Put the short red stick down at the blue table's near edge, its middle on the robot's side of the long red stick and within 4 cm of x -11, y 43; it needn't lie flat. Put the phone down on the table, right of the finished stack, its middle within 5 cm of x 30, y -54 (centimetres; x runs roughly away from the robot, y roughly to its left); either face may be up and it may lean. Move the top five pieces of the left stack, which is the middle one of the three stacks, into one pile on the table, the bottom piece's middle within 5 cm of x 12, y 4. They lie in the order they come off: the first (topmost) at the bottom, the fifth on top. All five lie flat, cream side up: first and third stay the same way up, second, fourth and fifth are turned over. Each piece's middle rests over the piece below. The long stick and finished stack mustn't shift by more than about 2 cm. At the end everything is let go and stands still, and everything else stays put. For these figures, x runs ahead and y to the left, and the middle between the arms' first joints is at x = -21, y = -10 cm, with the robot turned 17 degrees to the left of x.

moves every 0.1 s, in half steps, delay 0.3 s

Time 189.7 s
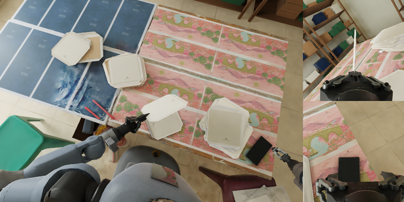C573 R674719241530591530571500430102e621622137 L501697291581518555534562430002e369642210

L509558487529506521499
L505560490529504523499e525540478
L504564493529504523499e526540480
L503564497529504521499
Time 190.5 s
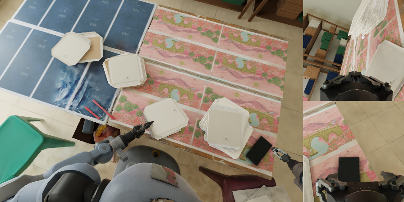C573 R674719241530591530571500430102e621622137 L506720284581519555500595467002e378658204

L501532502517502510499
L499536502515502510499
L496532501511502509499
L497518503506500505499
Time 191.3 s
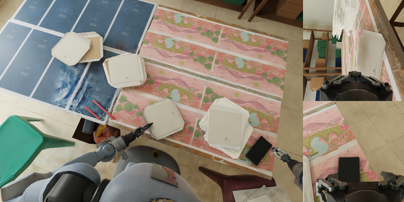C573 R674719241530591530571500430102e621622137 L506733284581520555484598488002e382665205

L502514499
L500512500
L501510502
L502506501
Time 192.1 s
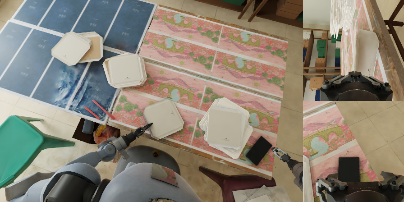C573 R674719241530591530571500430102e621622137 L506737285581520555484598488002e383667205

hold
L500504500499500504517
L500506500496500507517
L495516497492500515513
L490528495485500521500
L485524492485500521500
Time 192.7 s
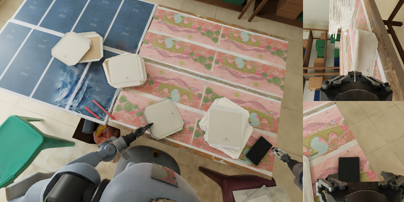C573 R674719241530591530571500430102e621622137 L506738285581522555482598488009e383667205

L483516490487500518500
L472510481491500513500
L464500475497500505500
L454500472495498506500
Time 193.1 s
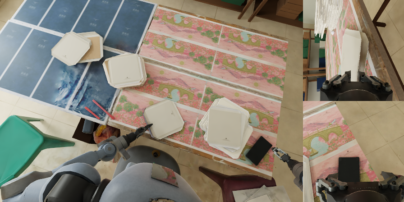C573 R674719241530591530571500430102e621622137 L504743283576538552469593478017e381664206

L455498475494496508500
L472496483497498505500
L471468500491492511500
L459440516485484521500
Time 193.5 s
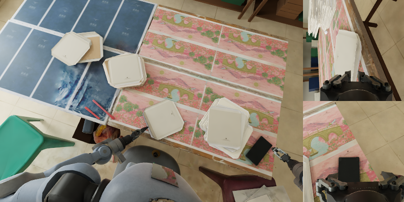C573 R674719241530591530571500430102e621622137 L496744278574544551464590475017e376656207

L484440511493490510500
L506470498
hold
hold
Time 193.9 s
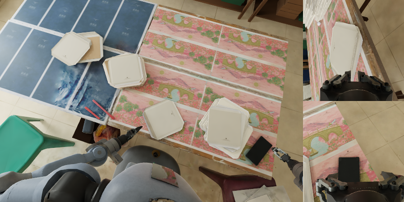C573 R674719241530591530571500430102e621622137 L489740279565554553457584466017e371647209

hold
L486502529495492504540
L474502555490484507540
L475494572490480507540
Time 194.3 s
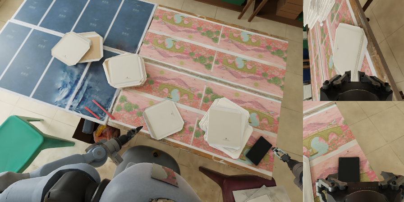C573 R674719241530591530571500430102e621622137 L490736279565554553458584466017e370645209

L486494546493488504540
L487494548492488502540
L477500559489482505528
L474494574490480507513
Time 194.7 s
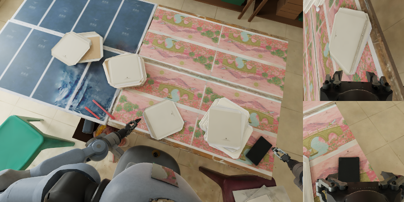C573 R674719241530591530571500430102e621622137 L485737288557561555459579455065e371647211

L486494546493488504500
L485492548495488504500
L478500554489482505500
L474496574490480507500
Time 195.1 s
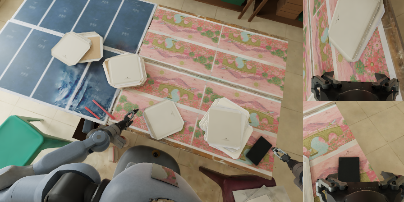C573 R674719241530591530571500430102e621622137 L480737299548568556461573444099e373651213

L484496546495488504500
L482496547495488504500e519536509
L474504555487482506500e530550518
L470496577488478508500
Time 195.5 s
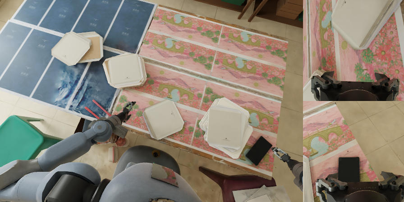C573 R674719241530591530571500430102e621622137 L476737308539573555465568435099e375657217

L483496549495488504500
L484498546495488504500
L476506553487482506500e539548533
L472498575487480506500e548556544
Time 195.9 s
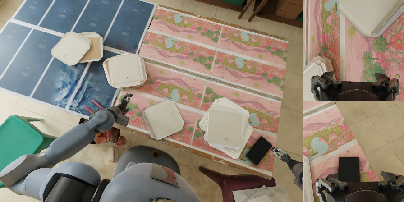C573 R674719241530591530571500430102e621622137 L471737320529579554471561427099e380666222

L481498549493486504500
L480498552493486506500
L480508554487484506500
L474502574490480507500e558542556
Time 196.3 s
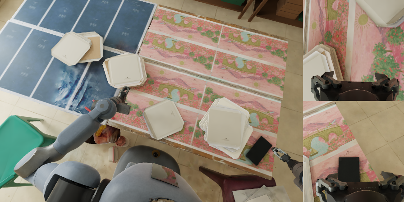C573 R674719241530591530571500430102e621622137 L467737330521584550478554419099e387673229

L481504549493486504500e551540527
L493508540492488502500
L485512542491488505500
L490510545493488504500
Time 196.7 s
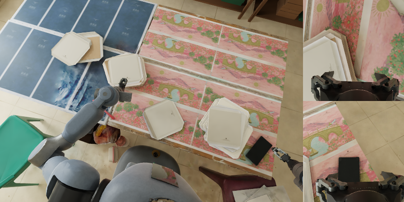C573 R674719241530591530571500430102e621622137 L463738341512588546485548413099e394679239

L489512534495490504500e539518526
L495510526495492504500e537520519
L495508520494494502500
L493502519496494501500
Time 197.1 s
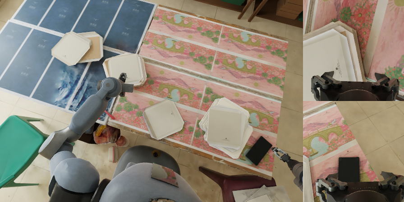C573 R674719241530591530571500430102e621622137 L461740348507590543490543410099e400682246

L495504512
L500508506
L498512501e517514493
L499514498e518516489
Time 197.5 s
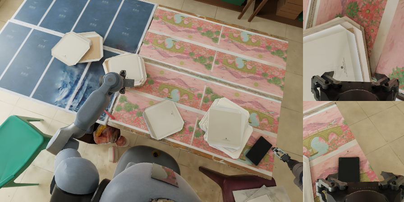C573 R674719241530591530571500430102e621622137 L460741353503592540494540409099e406684250

L500514494
L497510497
L497508497
L497508497
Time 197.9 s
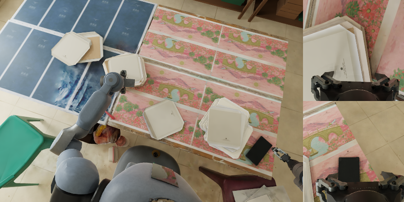C573 R674719241530591530571500430102e621622137 L460742354503592540495540409099e408686249

L497508497
L497508497
L497508497
L497508497
L497506497
L497506497
L498506486
L499504475
L501504468
L502504470
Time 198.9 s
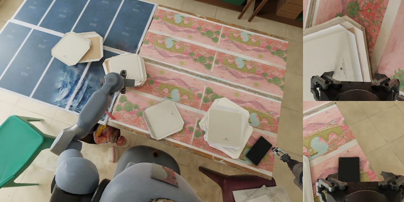C573 R674719241530591530571500430102e621622137 L460743354503591540495541409100e409686248

L502504470e507512475
L502504470e511514472
L506506469
L504504470
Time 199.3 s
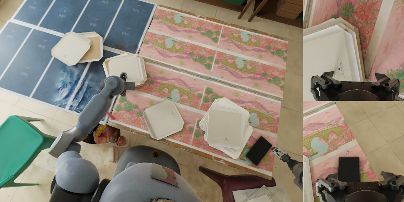C573 R674719241530591530571500430102e621622137 L461743349503591540495540409100e408687245

L502504479
L501504481e511510482
L501504481e515514479
L505506480
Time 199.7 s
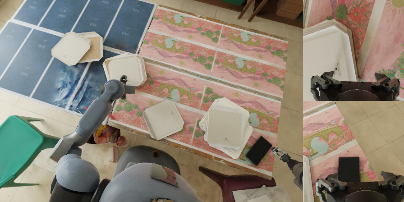C573 R674719241530591530571500430102e621622137 L461743345503591540495541409100e408689241

L502504485
L502496485
L502488485
L500490492e509506495
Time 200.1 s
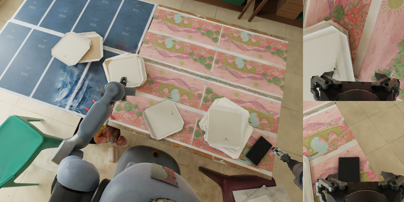C573 R674719241530591530571500430102e621622137 L462743342503591540495541409100e410690238

L498494501e511508495
hold
hold
hold
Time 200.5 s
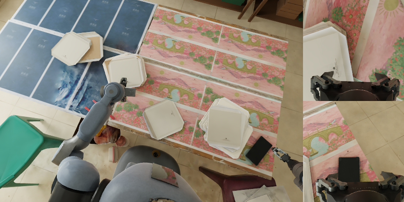C573 R674719241530591530571500430102e621622137 L462741340503592540495540408100e410690237

L498508499
L499516498
L501514487
L503508480
L502506472e511510474
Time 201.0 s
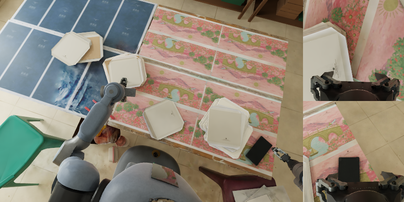C573 R674719241530591530571500430102e621622137 L462742340503592540495540408100e411691236

L504504470e516512470
L506504469
L506504469
L506504469
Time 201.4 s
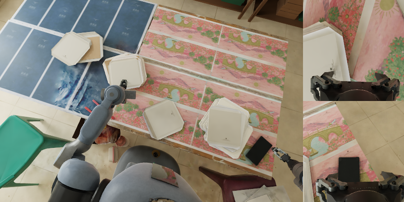C573 R674719241530591530571500430102e621622137 L462743338503591541495541409100e412692233

L506504469e513508471
L506504471e518512470
L506504471
L502494479
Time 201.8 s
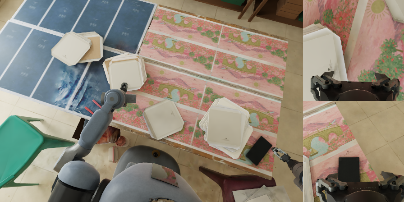C573 R674719241530591530571500430102e621622137 L463743333503591540495540409100e412693228

L502486485
L499484504515500500500e516508460
L497486520531500499500e523508427
L502492514534500496500
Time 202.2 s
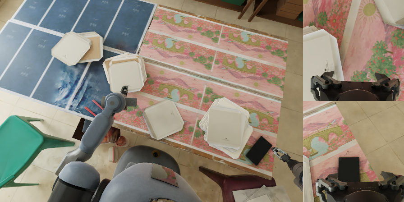C573 R674719241530591530571500430102e621622137 L464742328503592539494539408100e414694223

L496488516535500498500
L494488516535500498500e519494422
L497490518532500497500e522494425
L496494514530498497500
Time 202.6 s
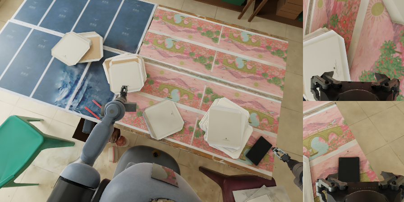C573 R674719241530591530571500430102e621622137 L463739332504581558495558419100e417695211

L495498512527498499500
L497504505518500499500
L499504502508502500500e489492491
L499502504508500500500e486492496
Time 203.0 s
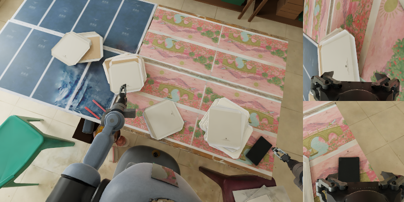C573 R674719241530591530571500430102e621622137 L463736337505564577497577436100e420693198

L498496509515500500500
L499502504515500500500
L499502504514500498500
L501502504510500499500
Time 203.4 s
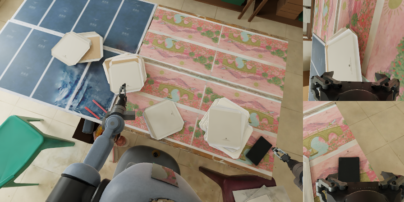C573 R674719241530591530571500430102e621622137 L462735339505556583497583445100e419692194

L500506500e490496501
Le487496506
hold
hold
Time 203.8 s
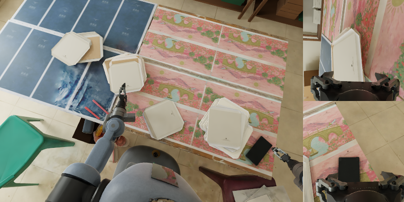C573 R674719241530591530571500430102e621622137 L462734340505548588498588452100e420691192

hold
hold
L496500509516500499460
L495498518532500497460
L495516504532500497460
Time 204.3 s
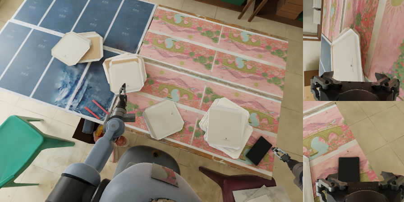C573 R674719241530591530571500430102e621622137 L462735340505548588497588452100e419691192

L493514498533500499460e501498496
L496514493525500499460e489498505
L496514495517500501460
L499502498508500500468
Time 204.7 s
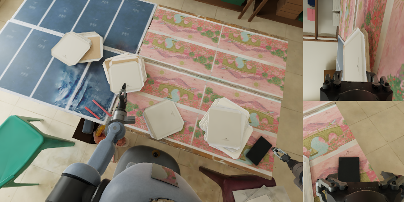C573 R674719241530591530571500430102e621622137 L462732343506526596499597474053e421691190

L502496499500500500482
L504472499e474492505
L501458498e468488503
L502434499
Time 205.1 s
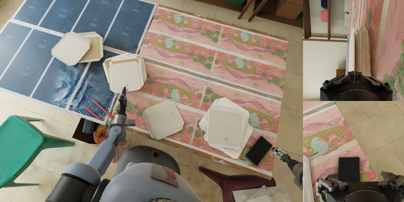C573 R674719241530591530571500430102e621622137 L461734342506516599499599485004e421691190

L504418499
L502434501
L501470502
hold
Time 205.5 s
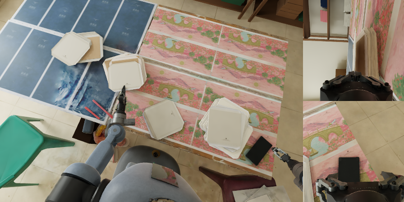C573 R674719241530591530571500430102e621622137 L461725342506518598499598482002e416689190

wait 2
L519500478500516500499
L537502456500534500499
L540502445499540502499
L541500447501540502499
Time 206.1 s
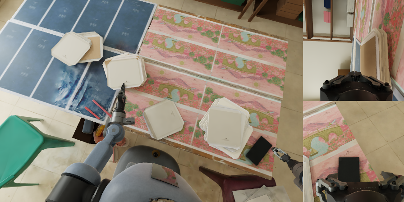C573 R674719241530591530571500430102e621622137 L463719341508516598499599484002e413686190

L543498448500540500499
L539502449498538501499
L539500449498538501499
L539500449500538500499
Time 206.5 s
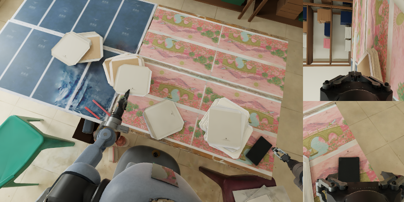C573 R674719241530591530571500430102e621622137 L470719332532516593494599485002e401678188

L538502450500540500499
L536506450499540502499
L536506452499538502499
L539504449500538500499
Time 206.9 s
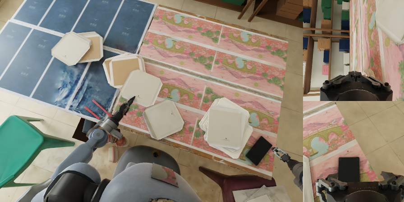C573 R674719241530591530571500430102e621622137 L480719320560517578490599486002e389669193

L541506447500540500499
L541508449499540502499
L541512449499538502499
L545514446500538500499
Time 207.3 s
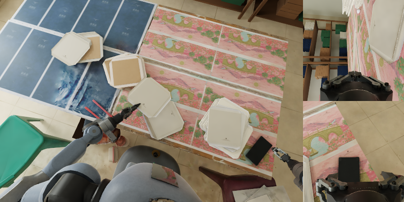C573 R674719241530591530571500430102e621622137 L489720309580518558485598489002e382663202

L541526449500536500499
L534532459500528500499
L528532467498522501499
L519520478498512499499e498498542
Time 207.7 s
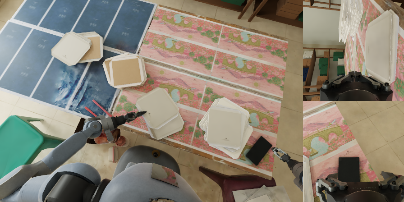C573 R674719241530591530571500430102e621622137 L498723297593519533482598494002e379662212

L511518488499506498499e495496539
L507526490500506500499
L508526491500506500499
L508520491
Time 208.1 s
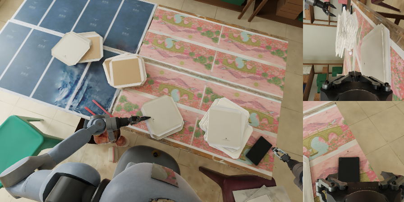C573 R674719241530591530571500430102e621622137 L503728291596519520481598495002e380665219

L507514494e498498523
L507510494500502500499e495494526
L503510497
L503508497500502500499
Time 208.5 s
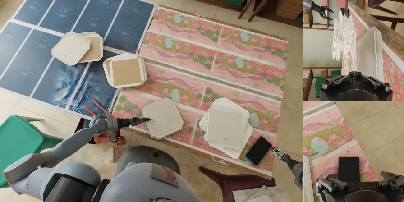C573 R674719241530591530571500430102e621622137 L504733289597519517481598496002e381666222

L505510494
L507508496499504498499
L505504496e500498521
Le495492520
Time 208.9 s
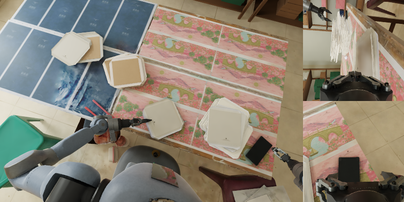C573 R674719241530591530571500430102e621622137 L504735289597520516480598496002e381666225

hold
hold
hold
hold
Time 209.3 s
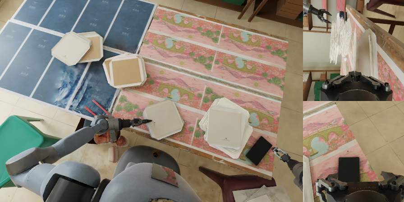C573 R674719241530591530571500430102e621622137 L505736288597520514481598497002e381666228

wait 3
L500504500501500504516
L500508500500500508516
L497518497497500518513
L493528496495500524500
L486524496497500526500
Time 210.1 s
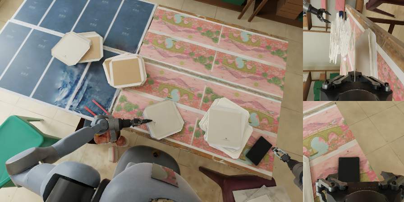C573 R674719241530591530571500430102e621622137 L505737288597521514479598497009e380665228

L482518495498500523500e480466518
L468508490498502515500e478460517
L459504489498502507500
L451502489498500507500
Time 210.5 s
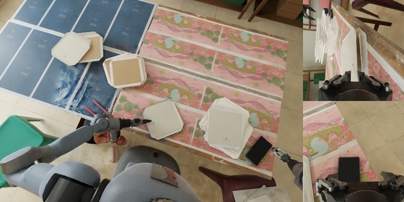C573 R674719241530591530571500430102e621622137 L502743288591538514463593494017e378661229

L450500492498498509500
L468496497
L478466510498492513500
L474438526495484524500
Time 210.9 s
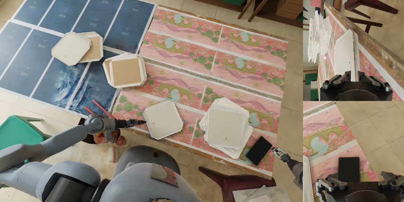C573 R674719241530591530571500430102e621622137 L493743287589544514456590493017e373652232

L491446513498494515500
L509480489
L503504489
L500504494
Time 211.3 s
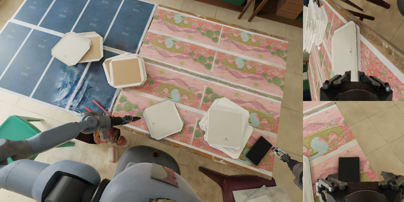C573 R674719241530591530571500430102e621622137 L487736292582554520447584487017e369639235

L498502494
L498502494
L501502496
hold
hold
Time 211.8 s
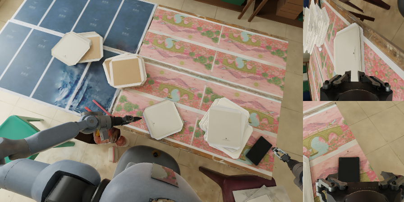C573 R674719241530591530571500430102e621622137 L488735291582555519447584487017e368636236

L501502496
L501502496
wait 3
L488502524495486506540
L477502550488472510540
L474498562489468512540
L473500560489468512540
L475500557486468510540
